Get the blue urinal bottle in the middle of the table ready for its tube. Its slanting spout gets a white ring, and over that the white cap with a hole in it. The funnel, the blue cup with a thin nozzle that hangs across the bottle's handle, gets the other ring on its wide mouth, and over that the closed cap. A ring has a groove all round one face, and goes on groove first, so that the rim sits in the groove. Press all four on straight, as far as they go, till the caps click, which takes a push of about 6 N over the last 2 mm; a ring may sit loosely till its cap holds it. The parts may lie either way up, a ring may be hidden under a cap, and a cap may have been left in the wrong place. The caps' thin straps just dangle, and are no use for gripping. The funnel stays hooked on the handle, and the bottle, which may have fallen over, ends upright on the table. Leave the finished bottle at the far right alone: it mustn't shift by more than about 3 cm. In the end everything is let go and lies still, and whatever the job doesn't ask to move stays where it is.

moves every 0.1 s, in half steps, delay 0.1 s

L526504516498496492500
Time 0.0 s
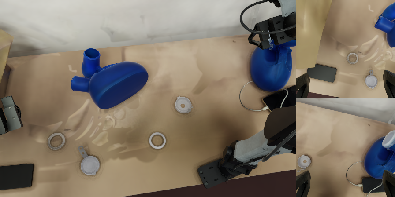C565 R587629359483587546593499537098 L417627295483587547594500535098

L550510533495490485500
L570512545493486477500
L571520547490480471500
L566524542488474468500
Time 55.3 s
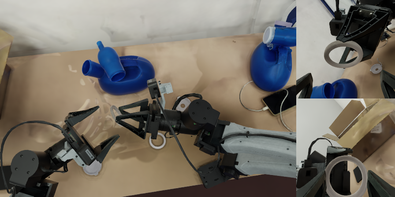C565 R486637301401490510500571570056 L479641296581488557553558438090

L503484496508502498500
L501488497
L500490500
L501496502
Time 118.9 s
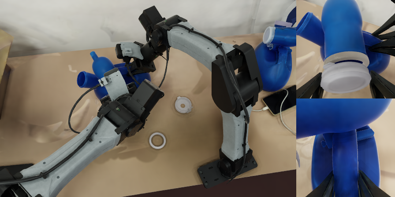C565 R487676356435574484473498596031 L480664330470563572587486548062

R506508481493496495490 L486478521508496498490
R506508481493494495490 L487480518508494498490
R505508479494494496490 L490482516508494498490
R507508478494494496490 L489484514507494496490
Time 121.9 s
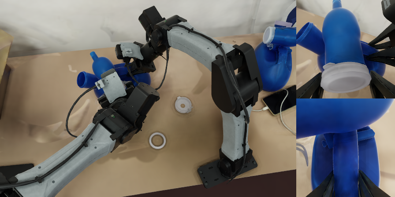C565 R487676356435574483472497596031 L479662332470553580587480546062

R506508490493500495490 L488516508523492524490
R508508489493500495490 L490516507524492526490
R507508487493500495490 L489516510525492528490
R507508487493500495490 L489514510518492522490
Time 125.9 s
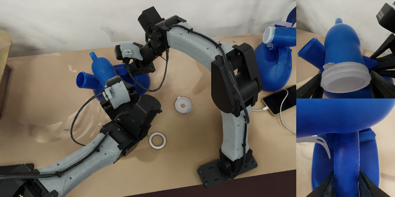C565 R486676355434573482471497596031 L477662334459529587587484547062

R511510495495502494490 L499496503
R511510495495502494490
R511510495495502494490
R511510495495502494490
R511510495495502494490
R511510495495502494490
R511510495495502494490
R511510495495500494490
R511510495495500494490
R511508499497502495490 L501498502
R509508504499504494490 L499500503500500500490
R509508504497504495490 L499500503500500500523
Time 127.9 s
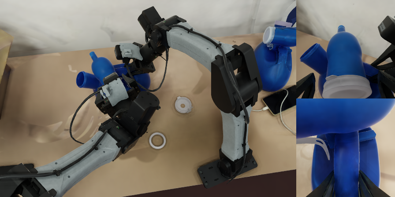C565 R486676355434573483471497596031 L476659336457527586585482549083

R508506503497504495490 L532514448495502503500
R508506503497504495490 L532508448
R508506503497504495490 L529512447489496492500
R508506503497504495490 L521516453478490484500
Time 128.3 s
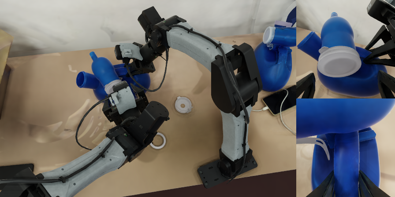C565 R486676355434573482471497596031 L483663329461531587589487544083

R508506503497504495490 L520520460468488476500
R508506503497504495490 L526536462460490473500
R508506503497504495490 L523560457452492475500
R508506503497504495490 L521572453445494476500
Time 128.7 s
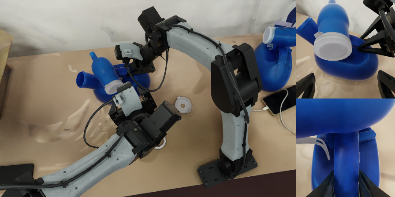C565 R486676355434573482471497596031 L488663325464546581586482548083

R508506503497504495490 L523568452445494476500
R508506503497504495490 L527562455446494474500
R508506503497504495490 L529558456448492473500
R508506503497504495490 L529558456448492473500
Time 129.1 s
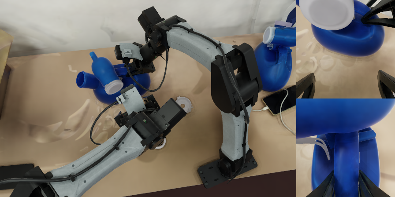C565 R486676355435574482471497596031 L493672321471569566583484553083

R508506503497504495490 L529556456447494475500
R508506503497504495490 L527554457447494475500
R508506503497504495490 L527552460447492475500
R508506503497504495490 L525552460446492474500
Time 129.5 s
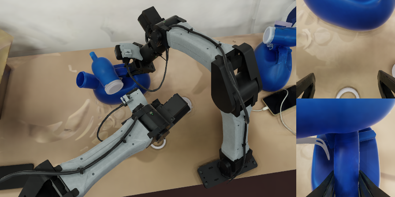C565 R486676355435574482471497596031 L500679315482586547581486557083

R508506503497504495490 L527550460446492474500
R509506504497504495490 L527550457444492474500
R508506503497504495490 L530548458445492476500
R509506504497504495490 L532546457447494475500
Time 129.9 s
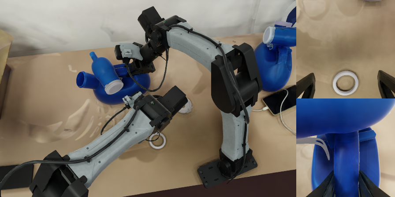C565 R486676355435574482471497596031 L505687311494597524579490561083

R506506504497504495490 L529544456448494477500
R508506503497504495490 L524536459453494479500
R509506504497504495490 L519528468460494482500
R507506505497504495490 L510518475470494489500
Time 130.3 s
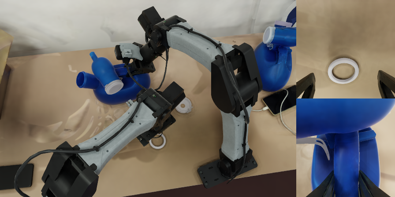C565 R486676355435574482471497596031 L511693306506600502577495563083

R506506504497504495490 L507514478475496490500
R506506504497504495490 L504514482478496493500
R507506505497504495490 L505516484478496493500
R507506505497506495490 L504518487479496495500
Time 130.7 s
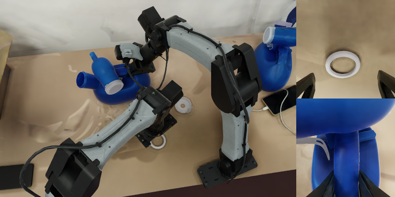C565 R486676355435574482471497596031 L513695304512599492576496564083

R507506505497506495490 L503518485478496496500
R507506505497506495490 L502516486478498496500
R506506504497504495490 L498512487483498497500
R506506504497504495490 L493508490487498500500
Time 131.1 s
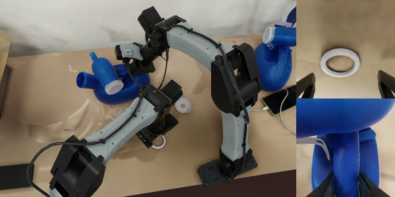C565 R486676355435574482471497596031 L515697303516598484576498565083

R506506504497504495490 L491506491489498501500
R507506505497506495490 L489506492490498503500
R506506504498504496490 L488506495493496504500
R504506503 L489506497493496504500
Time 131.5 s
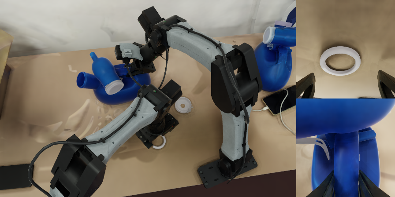C565 R486676355435574482471497596031 L516697302517597482576498564083

R504506503 L489506497495496503500
R504506503 L492504497
R504506503 L496502497
R504506503 L498502496
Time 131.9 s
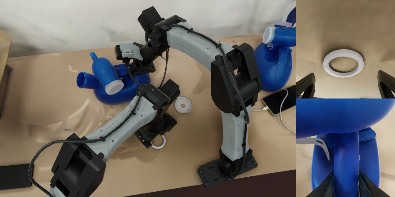C565 R486676355435574482471497596031 L514698302517597480576500565083

R503506501
R503506501
R504506503
R504506503
R504506503
R504506503
R504506503
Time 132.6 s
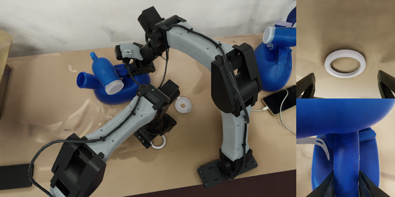C565 R486676355435574482471497596031 L514698301516597480575501566083

R503506501
R504506503
R504506503 L501506502
R504506503 L500514500
R503506501 L501520502
R504506503 L504522503
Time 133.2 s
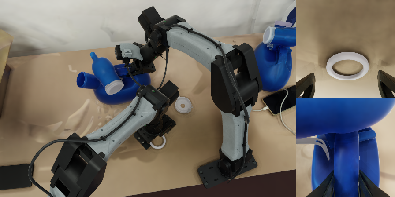C565 R486676355435574482471497596031 L513700301515596478575503566083

R504506503 L506518508
R503506501 L506518508
R503506501 L506516508
R503506501 L505518506
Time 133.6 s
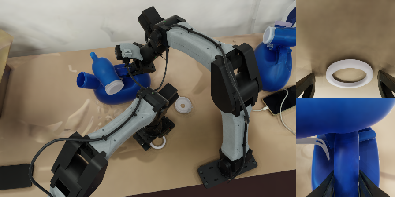C565 R486676355435574482471497596031 L513702300516596479575502566083

R504506503 L503518505
R504506503 L500516504
R504506503 L499516503
R503506501 L499516503
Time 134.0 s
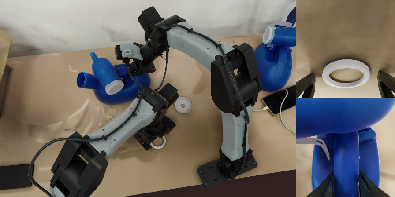C565 R486676355435574482471497596031 L514703301517596479575501566083

R504506503 L499516503502502504460
R503506501 L496516502502502504460
R504506503 L494514501500500504460
R504506503 L494514501500500504460
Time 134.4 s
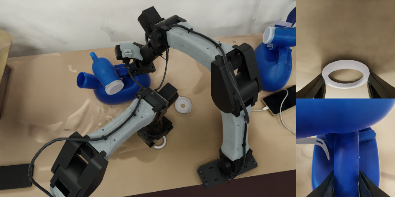C565 R486676355435574482471497596031 L515703301518596479575500566056

R503506501 L494514501500500504460
R503506501 L496514500500502504460
R503506501 L496514500
R504506503 L496514500
R504506503 L494514501
R504506503 L494514501
R503506501 L496506500
R504506503 L496496500
R503506501 L496460500
R503506501 L494424501
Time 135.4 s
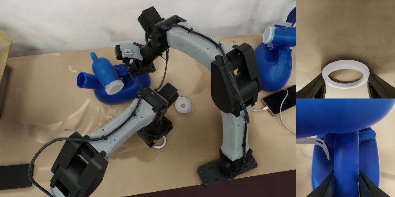C565 R487676355435574482471497596031 L515703301518596479575500566056

R503506501 L496426500
R504506503 L496442497
R504506503 L493468490
R503506501 L494474492
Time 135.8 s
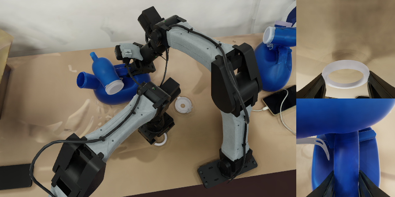C565 R487676355435574482471497596031 L514697302516596479575501566056

R503506501 L499474498
R504506503 L502474499
R504506503 L503476501
R503506501 L503482501
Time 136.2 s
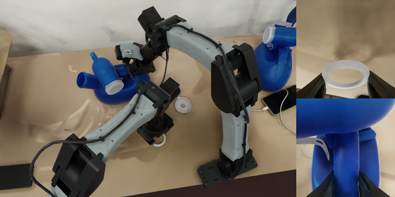C565 R487676355435574482471497596031 L514695301515596478575503566056

R503506501 L501486502
R503506501 L502486504
R504506503 L502488504
R504506503 L503490501
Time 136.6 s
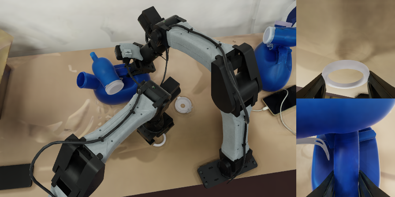C565 R487676355435574482471497596031 L514695301515596478575503566056

R503506501 L503492501
R503506501 L501492502
R503506501 L501492502
R504506503 L501492502
R504506503 L503496501
R503506501
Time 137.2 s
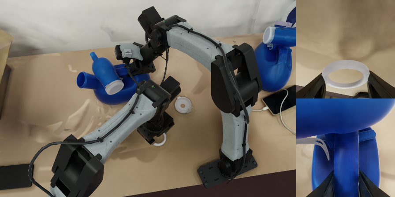C565 R487676355435574482471497596031 L514693301516596479575502566056

R503506501
R503506501
R504506503
R504506503 L495484496506514499490
R503506501 L492466488513528500490
R503506501 L482450487518542500490
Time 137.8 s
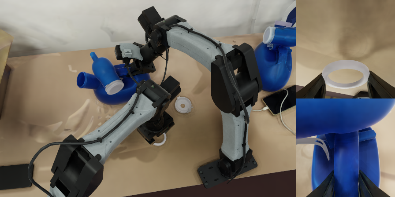C565 R487676355435574482471497596031 L514693302516597480577501564056

R503506501 L476440483521548501490
R504506503 L465442484521552501490
R503506501 L455450487520552503490
R503506501 L447454493520554503490
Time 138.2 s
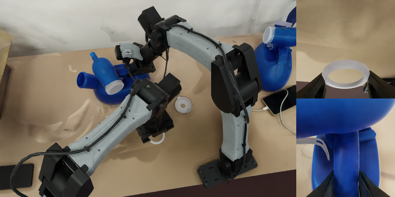C565 R487676355435574482471497596031 L511682300515598488589492545056

R503506501 L445454501521554505490
R504506503 L440454506521556505490
R504506503 L432454512521554505490
R501506502 L426456518521554505490
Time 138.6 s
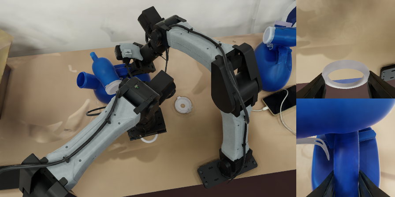C565 R487676355435574482471497596031 L504672299513599495597488519056

R503506501 L422456519520554503490
R503506501 L422458524520556503490
R504506503 L422460524520556503490
R504506503 L423464526522558504490
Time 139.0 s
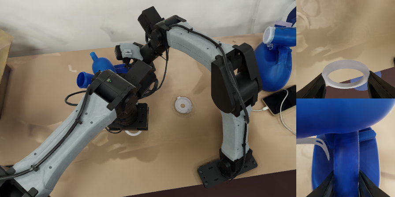C565 R487676355435574482471497596031 L493663303514599503599487493056

R503506501 L424468527522558504490
R503506501 L424470532521558503490
R503506501 L425470538521558503490
R504506503 L426476540521558503490
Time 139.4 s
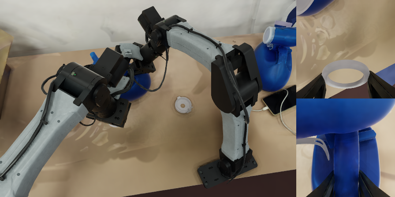C565 R487676355435574482471497596031 L480656307515598510594489468056

R503506501 L429480541521560503490
R501506502 L433482541522562500490
R501506502 L437484543523562497490
R504506503 L442486550522562495490
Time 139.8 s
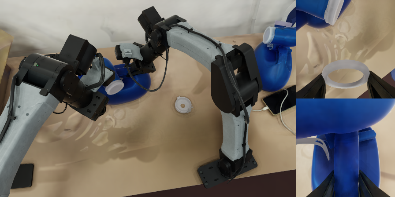C565 R487676355435574482471497596031 L466652313516597516583495445056

R504506503 L449490553524562494490
R504506503 L453494558526562494490
R501506502 L458502562526564494490
R501506502 L462514566526564494490
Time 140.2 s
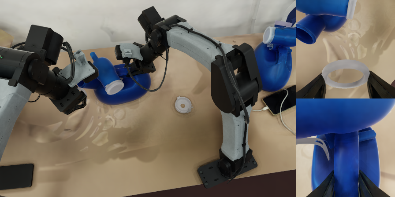C565 R487676355435574482471497596031 L455649318521596520566501425056

R501506502 L467524573526564494490
R504506503 L473536574523562493490
R504506503 L476540575523562493490
R502506504 L482544574525560492490
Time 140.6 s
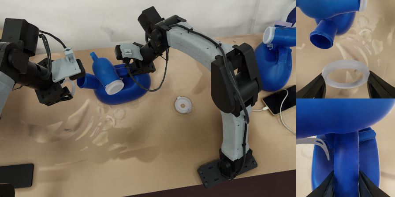C565 R487676355435574482471497596031 L446651325528593523544509411056

R501506502 L490544568523554493490
R501506502 L498542557521546492490
R504506503 L504538552518538491490
R504506503 L507534544515532490490
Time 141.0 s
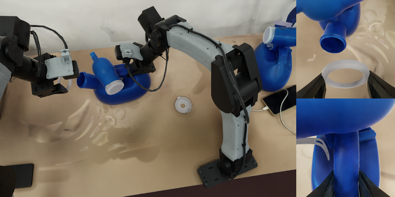C565 R487676355435574482471497596031 L442656333534591524522517404056

R502506504 L506532542513526491490
R501506502 L506530538509520491490
R501506502 L505530536509518491490
R501506502 L507530535507516492490
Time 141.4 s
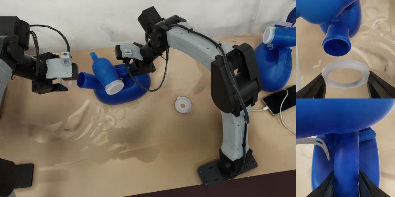C565 R487676355435574482471497596031 L442658336537590524511522403056

R504506503 L505532531507514492490
R504506503 L505532531504512491490
R502506504 L505528527504510491490
R501506502 L506526524502506490490
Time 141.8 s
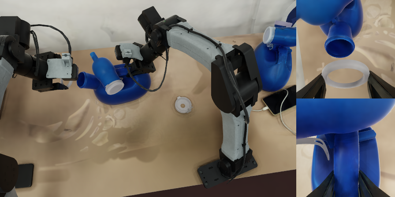C565 R487676355435574482471497596031 L442660338538589524505524403056

R501506502 L507522519500504491490
R501506502 L507520519500502491490
R502506504 L507520519500502491490
R504506503 L506522517500502491490
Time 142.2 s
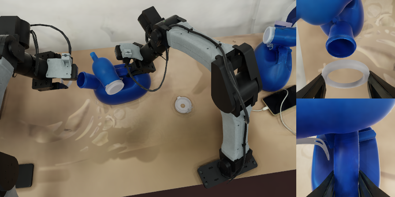C565 R487676355435574482471497596031 L442660338539589524503525403056

R502506504 L505520513498500492490
R501506502 L503512510
R501506502 L503502505
R502506504
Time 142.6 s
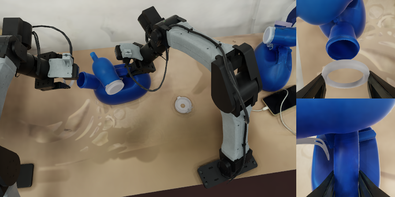C565 R487676355435574482471497596031 L442663340542588523503524403056

R504506503
R502506504
R501506502
R501506502
R501506502 L507508501502500499508
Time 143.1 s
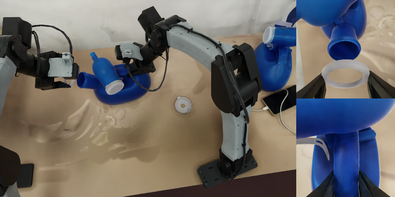C565 R487676355435574482471498596031 L442663341543587524504525403056

R502506504 L513514504
R502506504 L516518505501500497500
R502506504 L518514504
R501506502 L517510503500500496500
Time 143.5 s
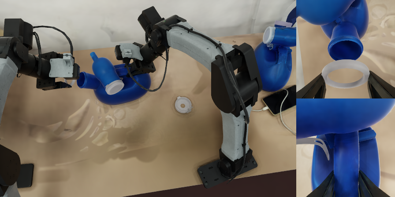C565 R487676355435574482471498596031 L443665342543587525504526403056

R501506502 L521514501
R501506502 L522516500
R502506504 L524520499
R502506504 L521518496
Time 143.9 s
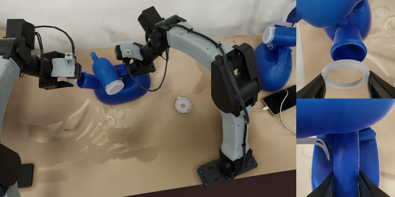C565 R487676355435574482471498596031 L444666343544586526504527404056

R502506504 L514514497
R501506502 L509512495
R501506502 L508510494
R501506502 L508510494
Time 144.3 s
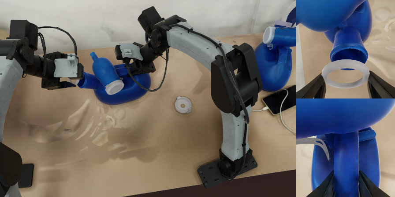C565 R487676355435574482471498596031 L445666343544586526504527404056

R502506504 L508510494
R502506504 L508508494
R502506504 L507504496
R501506502 L503502496
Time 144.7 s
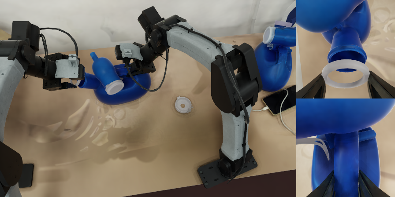C565 R487676355435574482471498596031 L446668342545586525504526403056

R501506502
R501506502
R502506504
R502506504
R502506504
R501506502
R501506502
R501506502
R502506504
R502506504 L502496499
R501506502 L504494498
R501506502 L506496499
R501506502 L510498502
R502506504 L510500502
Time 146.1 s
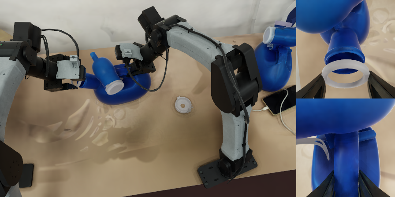C565 R487676355435574482471498596031 L446668342545586524504525403056

R502506504 L513500503
R502506504 L511502503
R501506502 L508502503
R501506502 L507504501
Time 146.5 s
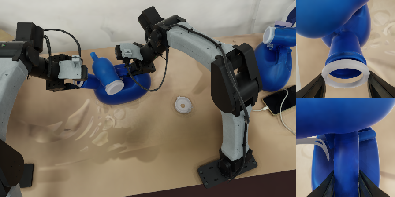C565 R487676355435574482471498596030 L448669343545586524504525403056

R501506502 L505506502
R501506502 L506508504
R501506502 L506506504
R502506504 L506508504
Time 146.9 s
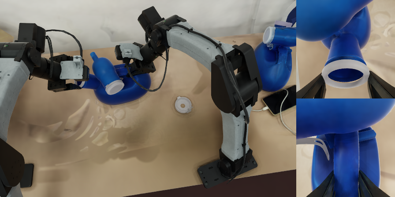C565 R487676355435574482471498596030 L449669343546586524504525403056

R502506504 L506508504
R502506504 L506508504
R501506502 L506508504
R501506502 L506508504
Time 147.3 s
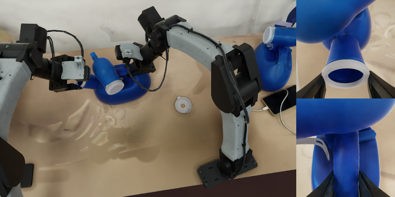C565 R487676355435574482471498596030 L450670343546585524505525403056

R501506502 L505508502
R501506502 L505508502
R501506502 L504508500
R502506504 L504508500
R502506504 L504508500
R501506502 L503506501
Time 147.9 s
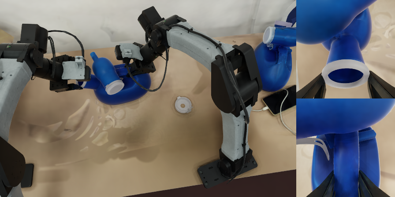C565 R487676355436574482471498596030 L450670343546586525505525403056

R501506502 L503506501
R501506502 L502506499
R502506504 L502506499
R501506502 L502506499
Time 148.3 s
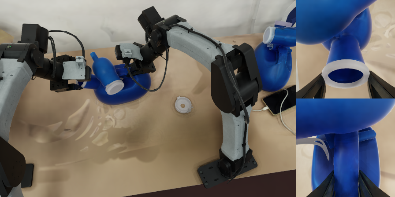C565 R487676355436574482471498596030 L450670343545586525505525403056

R501506502 L502504499
R501506502 L502506499
R501506502 L502504499
R501506502 L502504499
R501506502 L502504499
R501506502 L500502500500500500528
R501506502 L501500502500500500528
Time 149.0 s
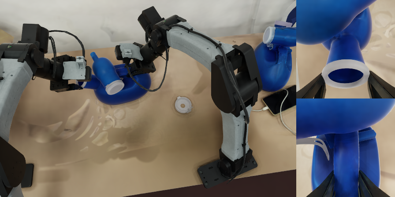C565 R487676355436574482471498596030 L450671343544586525504526403062

R501506502497502499536 L496496502500500500517
R501506502497502499536 L485490505
R499504503498502501530 L481490507
R488480506503502510500 L481488507
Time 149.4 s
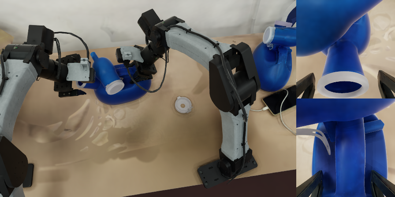C565 R488680354439577481471501596064 L453672343545586523502525403084

R488480506503502510500 L480486506
R490482507503502510500 L485486505
R490482507504502507500 L486488503
R490482507504502507500 L468472494
